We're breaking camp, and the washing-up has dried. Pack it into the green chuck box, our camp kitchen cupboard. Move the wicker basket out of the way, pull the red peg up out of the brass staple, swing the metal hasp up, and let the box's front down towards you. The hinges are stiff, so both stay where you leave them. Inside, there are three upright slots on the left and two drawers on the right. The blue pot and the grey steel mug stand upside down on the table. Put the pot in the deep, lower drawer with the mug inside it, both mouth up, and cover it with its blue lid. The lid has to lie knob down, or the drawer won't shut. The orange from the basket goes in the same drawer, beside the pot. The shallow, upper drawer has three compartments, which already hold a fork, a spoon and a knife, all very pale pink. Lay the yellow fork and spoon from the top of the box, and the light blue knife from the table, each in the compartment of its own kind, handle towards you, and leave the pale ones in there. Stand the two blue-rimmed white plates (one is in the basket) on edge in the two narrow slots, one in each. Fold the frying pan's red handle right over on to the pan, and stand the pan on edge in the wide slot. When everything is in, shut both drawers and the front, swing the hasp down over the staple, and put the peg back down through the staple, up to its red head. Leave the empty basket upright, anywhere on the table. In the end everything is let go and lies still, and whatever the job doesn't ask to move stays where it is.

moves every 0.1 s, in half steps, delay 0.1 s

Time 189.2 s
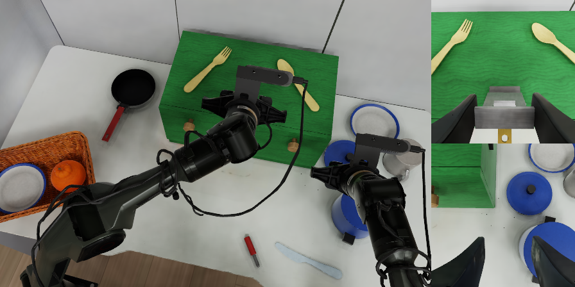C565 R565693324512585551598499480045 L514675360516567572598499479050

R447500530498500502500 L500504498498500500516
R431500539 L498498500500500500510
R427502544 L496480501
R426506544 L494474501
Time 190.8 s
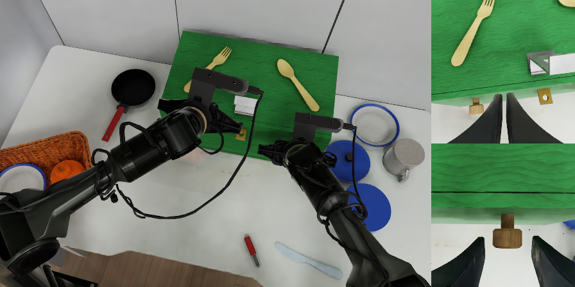C565 R541706342511586549598499480045 L493676354522576561594501465002

R501496512 L463544491487516505500
R501496512 L471538490488514502500
R501496512 L477534488490512500500
R500498510 L479532488490510500500
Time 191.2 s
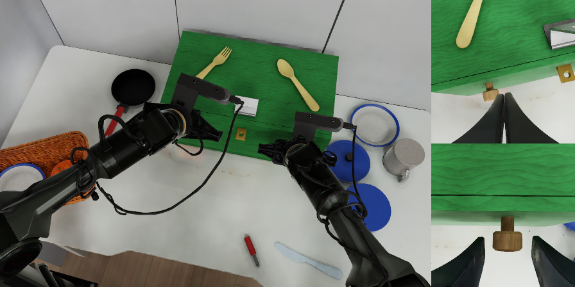C565 R541706343511586550598499480045 L485683352524582553590501457000

R501500506 L481528490492508502500
L484524491492508502500
L488520492494506499500
L490516492494506499500
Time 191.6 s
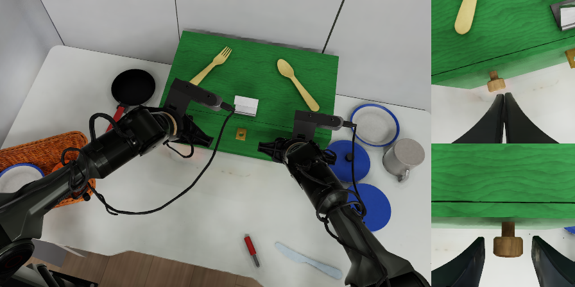C565 R541706343512586551598499480045 L482687351525584548588501453000

L490516492494504499500
L490516492496504499500
L491516494496504499500
L495512495
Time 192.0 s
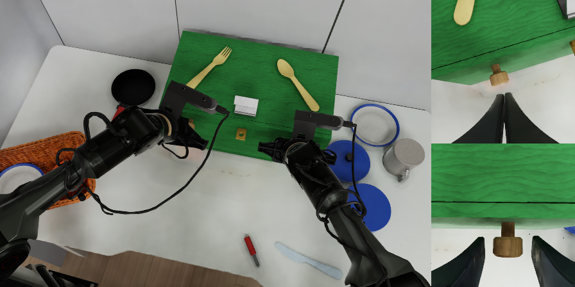C565 R541706343512586551598499480045 L480689350526585546587500451000

L499508496
R500500500502500500477 L501504496
R500500500502500500477 L502504498
R500500498500500500488 L502504498
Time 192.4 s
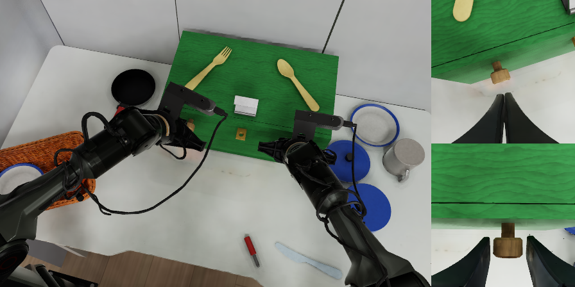C565 R541706344512585551598499480030 L479690350526585545587500450000

L502504498
hold
hold
R500502498500498500507
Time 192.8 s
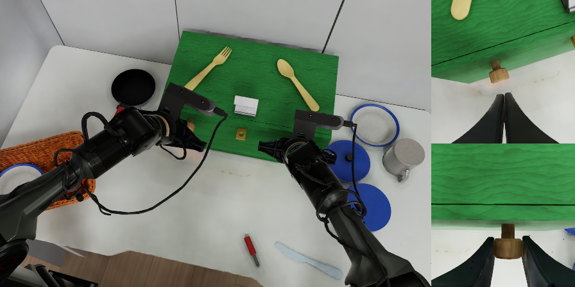C565 R541706344512585551598499480026 L479690350527585544587499450000

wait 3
R496506482507500496500
R495512466515502495500
R494520452519502492500
R493524446519502492500
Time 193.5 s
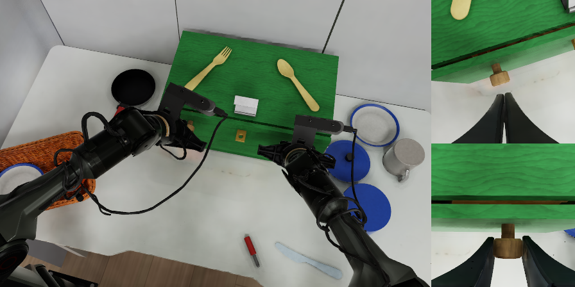C565 R541706342512581557598500480026 L479690350527585544587499450000

R493526448517502492500
R494528452515502495500
R497522466509502496500
R500522469509502496500
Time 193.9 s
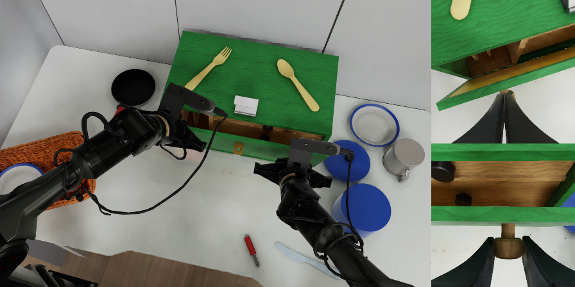C565 R539709335514573567598499480026 L479690350527585544587499450000

R501522473507502496500
R500522471507502494500
R500518480505502497500
R500518480505502497500
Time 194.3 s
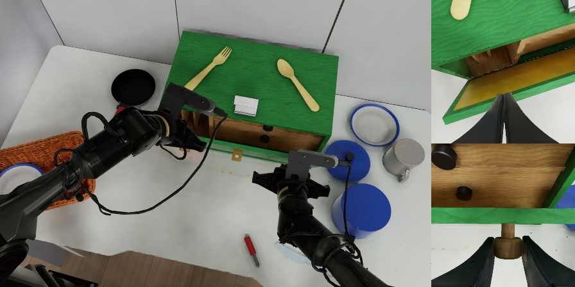C565 R539711333515569571598499480026 L479690350527585544587499450000

R500518480505502497500
R499520478505502497500
R499520478505502497500
R500516482
